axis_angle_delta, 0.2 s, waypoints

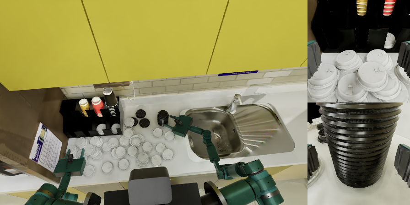R 573 -159 62, 55 79 -26, 82 -57 0, 79. L 361 461 168, 94 -3 -35, -3 -100 0, 80. Camera -96 -13 1300, 57 -3 -82, -9 -100 -2

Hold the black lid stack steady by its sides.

right position: 0.3 0.3 -0.2; rotation: 0.26 -0.88 0.39 0.4; gripper: 8.0
left rotation: -0.13 -0.08 -0.99 0.1
